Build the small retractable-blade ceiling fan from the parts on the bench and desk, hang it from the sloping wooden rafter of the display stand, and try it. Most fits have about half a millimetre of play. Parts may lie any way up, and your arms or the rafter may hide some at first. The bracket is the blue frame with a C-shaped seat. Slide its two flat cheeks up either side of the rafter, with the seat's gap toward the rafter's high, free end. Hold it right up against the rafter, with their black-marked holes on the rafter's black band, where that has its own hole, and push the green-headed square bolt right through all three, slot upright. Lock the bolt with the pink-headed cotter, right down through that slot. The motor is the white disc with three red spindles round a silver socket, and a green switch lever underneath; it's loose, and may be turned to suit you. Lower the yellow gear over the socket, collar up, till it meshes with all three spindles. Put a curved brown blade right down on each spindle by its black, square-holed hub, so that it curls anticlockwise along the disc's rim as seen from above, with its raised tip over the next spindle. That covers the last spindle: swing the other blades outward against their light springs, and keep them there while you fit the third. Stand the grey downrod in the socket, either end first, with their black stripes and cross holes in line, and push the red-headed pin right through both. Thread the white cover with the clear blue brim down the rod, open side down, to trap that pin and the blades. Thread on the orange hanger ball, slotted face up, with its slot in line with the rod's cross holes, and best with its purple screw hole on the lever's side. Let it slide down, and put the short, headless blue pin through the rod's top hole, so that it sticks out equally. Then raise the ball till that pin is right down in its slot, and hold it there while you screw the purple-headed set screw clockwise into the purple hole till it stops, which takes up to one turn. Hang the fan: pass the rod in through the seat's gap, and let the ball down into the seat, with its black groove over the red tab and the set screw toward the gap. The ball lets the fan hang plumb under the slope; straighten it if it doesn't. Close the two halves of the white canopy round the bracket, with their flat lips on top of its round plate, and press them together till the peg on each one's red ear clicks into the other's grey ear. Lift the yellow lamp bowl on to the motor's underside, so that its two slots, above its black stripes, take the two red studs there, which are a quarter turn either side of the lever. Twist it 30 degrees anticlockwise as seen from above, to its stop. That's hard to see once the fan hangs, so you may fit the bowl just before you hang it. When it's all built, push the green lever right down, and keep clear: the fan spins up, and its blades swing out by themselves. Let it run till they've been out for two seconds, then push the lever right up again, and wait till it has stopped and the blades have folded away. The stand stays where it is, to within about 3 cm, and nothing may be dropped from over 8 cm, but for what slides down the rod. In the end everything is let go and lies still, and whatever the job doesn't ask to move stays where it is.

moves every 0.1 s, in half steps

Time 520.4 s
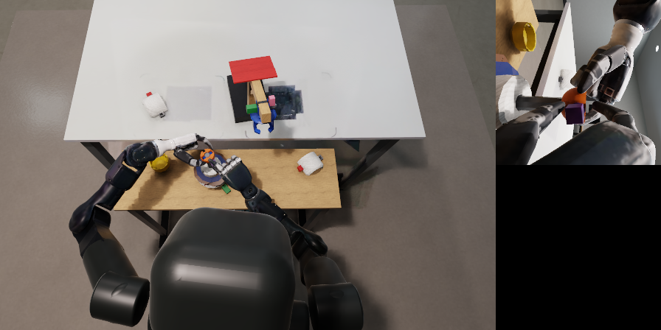C568 R470747353422511561488401503030e547753285 L467747360580552469537498593046e389730300

R502494502517500483500
R502494504508500496500
R500494502
R498496500
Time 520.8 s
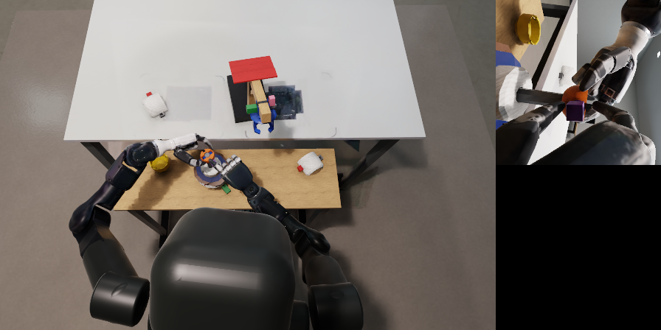C568 R470747354423512562483401498030e548753286 L467747360580552469537498593046e389730300

R496494498
R496494498
R498494500
hold
